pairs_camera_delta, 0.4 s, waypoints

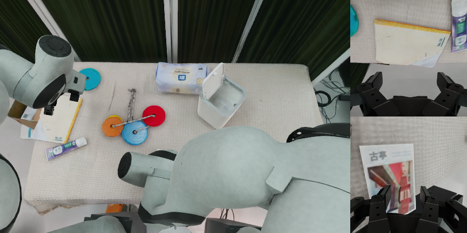R 69 256 795, 62 40 68, 77 -11 -63, 45. L -439 -58 786, -48 34 81, -1 92 -39, 85. Camera 871, 0 -39 -92

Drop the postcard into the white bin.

R: position x=+33 y=+11 z=+10 rotation rx=-0.7 ry=-0.9 rz=+0.6 grip=-1
